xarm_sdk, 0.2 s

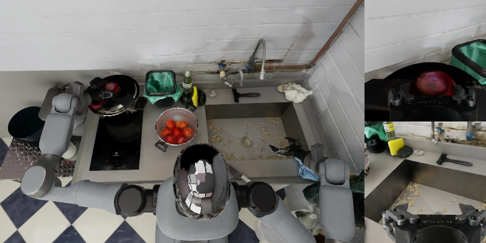R 299 -450 168, 73 34 -60, 40 -92 -4, 102. L 636 435 238, 74 -43 -51, -50 -87 1, 79. Camera -119 42 1150, 49 0 -87, -3 -100 -1
right.set_servo_cartesian([299.3, -450.0, 167.9, -176.4, -53.3, 20.5])
right.set_gripper_position(850)
left.set_servo_cartesian([636.3, 434.8, 237.7, 179.3, -59.3, -29.1])
left.set_gripper_position(657)

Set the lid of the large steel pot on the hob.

left.set_servo_cartesian([622.7, 433.8, 272.2, 179.6, -59.9, -29.4])
left.set_gripper_position(310)
